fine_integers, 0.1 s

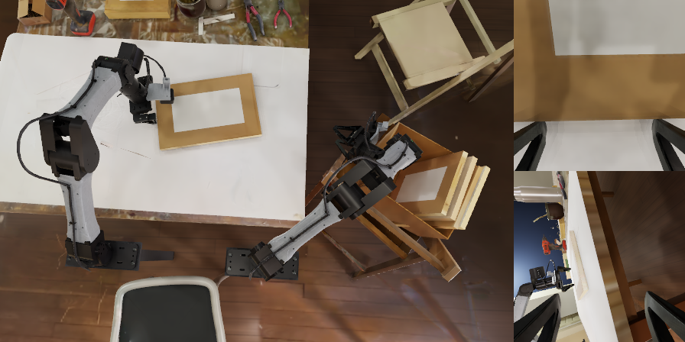R 394 -447 37, 58 74 -34, -21 -27 -94, 76. L 465 148 22, 2 -14 -99, -98 -20 1, 98. Camera 20 -223 1039, 24 2 -97, 6 -100 -1
39366,-44667,3699,-18405,6375,-4412,7560,46513,14788,2232,23612,-19188,1641,9775

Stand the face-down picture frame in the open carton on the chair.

39365,-44666,3691,-18407,6368,-4416,7658,47570,10853,2095,22714,-19793,1963,9820
